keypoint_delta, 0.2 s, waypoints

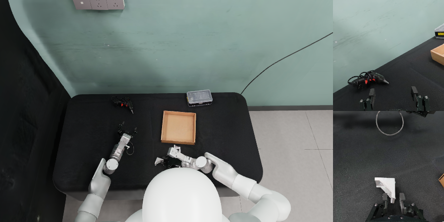R 10 1264 404, -80 55 26, 31 -1 95, 23. L -195 1192 579, 27 12 95, 90 33 -30, 70. Camera 1288, 2 87 50, 100 -2 0

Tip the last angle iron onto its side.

R504489501510516488504507499
